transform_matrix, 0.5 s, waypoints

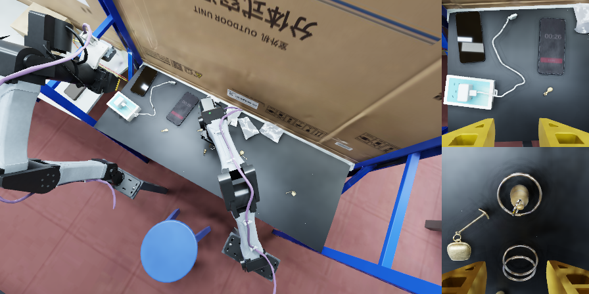R 333 32 29, 1 2 -100, -3 -100 -2, 37. L 275 350 322, 49 -2 -87, -3 -100 0, 25. Camera 108 -114 847, 25 12 -96, 47 -88 1
right matrix: 1.000 -0.025 0.009 0.333 -0.025 -0.999 0.021 0.032 0.008 -0.021 -1.000 0.029; gripper: 0.037
left matrix: 0.870 -0.034 0.492 0.275 -0.029 -0.999 -0.017 0.350 0.492 0.000 -0.871 0.322; gripper: 0.025

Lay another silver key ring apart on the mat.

right matrix: 1.000 -0.005 -0.007 0.331 -0.005 -1.000 0.004 0.029 -0.007 -0.004 -1.000 0.012
left matrix: 0.870 -0.034 0.492 0.275 -0.030 -0.999 -0.016 0.350 0.492 0.000 -0.870 0.322; gripper: 0.026
